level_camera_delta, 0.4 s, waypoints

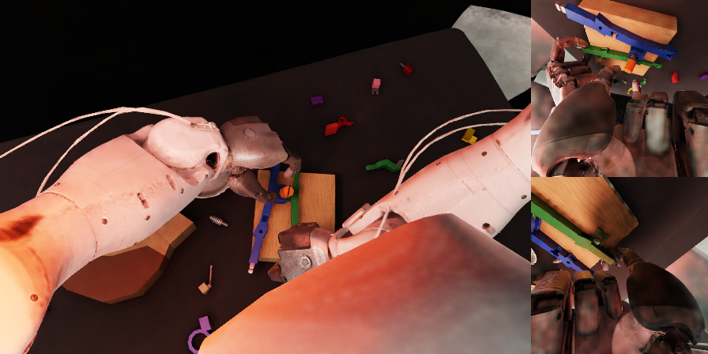R 55 750 131, -5 96 26, 99 8 -11, 21, tips -50 -78 196, -48 -106 196, -28 -77 96, -8 -81 89, 9 -88 81. L 23 678 256, 28 95 -10, 60 -9 80, 32, tips -55 72 195, -52 113 196, -29 79 95, -10 81 92, 9 87 82. Camera 801, 0 93 37, 100 0 0

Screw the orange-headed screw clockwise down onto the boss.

R499434506500497503511t497505502i498496502m500500500 L486497473496455480468t510517492i507482491
